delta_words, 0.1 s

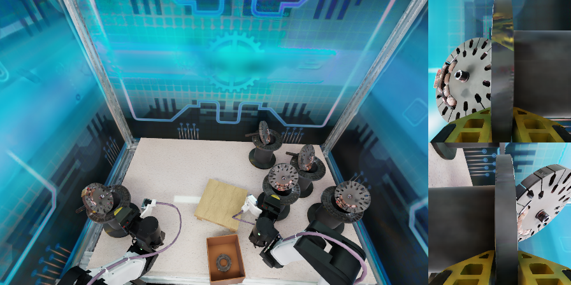R 252 736 379, 52 1 86, -1 -100 1, 13. L -338 707 304, -87 0 49, -1 100 -1, 13. Camera 895, 1 73 68, 100 -1 0

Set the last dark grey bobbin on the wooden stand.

R left 1 down 2 tipaway 0 open 28 L close 13
